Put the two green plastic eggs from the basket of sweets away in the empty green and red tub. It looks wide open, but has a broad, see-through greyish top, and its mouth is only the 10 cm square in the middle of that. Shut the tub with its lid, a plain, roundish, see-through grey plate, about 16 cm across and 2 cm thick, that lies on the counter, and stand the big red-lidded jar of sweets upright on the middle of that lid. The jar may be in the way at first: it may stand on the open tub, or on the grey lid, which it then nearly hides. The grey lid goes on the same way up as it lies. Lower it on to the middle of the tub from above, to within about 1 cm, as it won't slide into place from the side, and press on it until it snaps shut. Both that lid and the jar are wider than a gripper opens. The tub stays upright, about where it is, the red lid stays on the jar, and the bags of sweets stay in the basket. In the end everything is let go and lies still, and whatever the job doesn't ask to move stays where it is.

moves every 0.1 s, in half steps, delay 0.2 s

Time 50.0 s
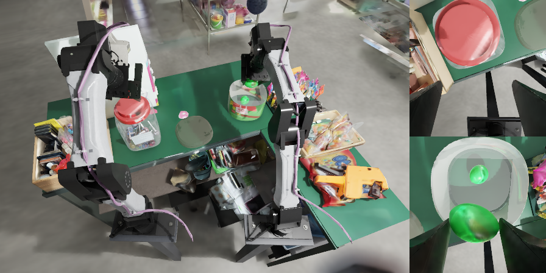C557 R546665426498584554600502501058 L436631375499582557600504496086

R507520509
R504504506
R502494506
R500490504
R500494502
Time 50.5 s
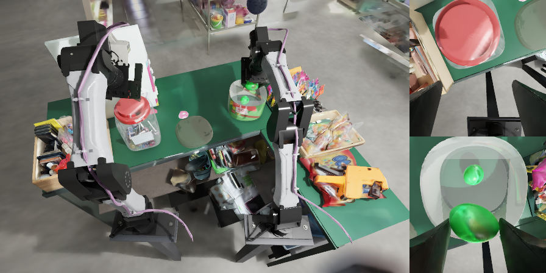C557 R547669427501586552600499499058 L436631375499582557600504496086

hold
hold
R498518504498500500490
R497534508494500500490
R497562510488500501490
R495584512484500501490
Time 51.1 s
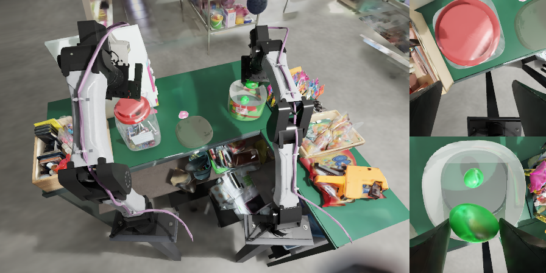C557 R547669428501585553600499499058 L436631375499582557600504496086

R497588508484500501490
R497574508488500503490
R498552504490500503490
R498548498490500503490
R498544498490500503490
